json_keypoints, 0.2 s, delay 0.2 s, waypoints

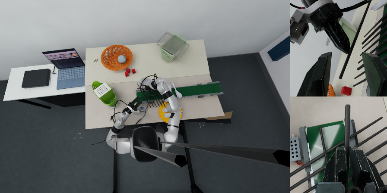R 379 -32 152, 10 57 -82, 98 -21 -3, 6. L 294 15 174, 65 -76 -1, -34 -28 -90, 37. Camera 53 -4 987, 30 -2 -95, -12 -99 -1
{"right": {"points": [367.1, -100.9, 249.5, 366.4, -29.7, 152.1, 391.3, -35.1, 151.3]}, "left": {"points": [216.8, 106.4, 175.4, 284.7, 7.0, 148.8, 304.0, 22.6, 199.6]}}

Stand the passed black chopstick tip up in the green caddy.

{"right": {"points": [361.9, -109.5, 269.7, 366.7, -33.6, 176.3, 385.4, -40.2, 174.1]}, "left": {"points": [193.0, 72.7, 159.5, 265.8, -25.6, 144.6, 267.3, -17.0, 199.9]}}
